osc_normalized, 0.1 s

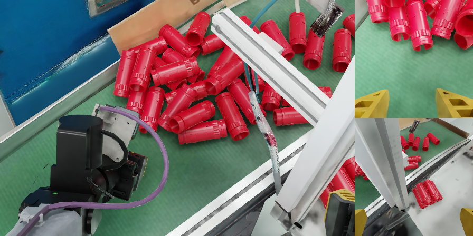R 267 -212 312, 84 -1 -54, -2 -100 -1, 93. L 429 116 74, 70 -18 -69, -29 -95 -4, 44. Camera 76 4 777, 52 3 -85, 5 -100 0

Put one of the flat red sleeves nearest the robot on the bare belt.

[0.000, 0.000, 0.000, 0.000, 0.000, 0.000, -1.00, 0.024, -0.015, -0.035, -0.003, -0.011, -0.007, 0.06]
